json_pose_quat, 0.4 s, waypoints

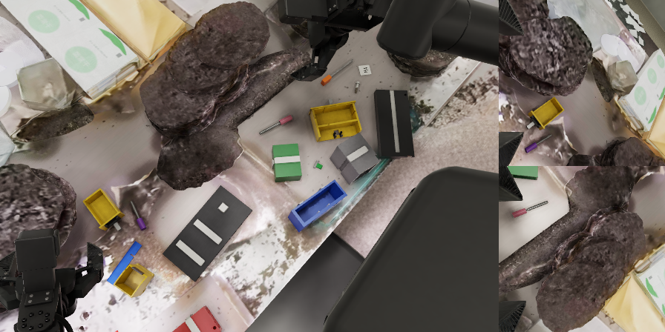R 452 -337 275, 45 16 -88, 72 -64 25, 108. L 472 258 282, 68 -16 -71, -55 -76 -35, 108. Camera 178 68 946, 22 -23 -95, -72 -69 0
{"right": {"position": [0.452, -0.337, 0.275], "rotation": [0.026, 0.874, 0.421, 0.243], "gripper": 0.108}, "left": {"position": [0.472, 0.258, 0.282], "rotation": [0.056, -0.860, 0.342, -0.374], "gripper": 0.108}}

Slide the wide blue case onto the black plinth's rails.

{"right": {"position": [0.371, -0.339, 0.250], "rotation": [0.018, 0.797, 0.595, 0.105]}, "left": {"position": [0.405, 0.280, 0.264], "rotation": [0.062, -0.830, 0.508, -0.221]}}
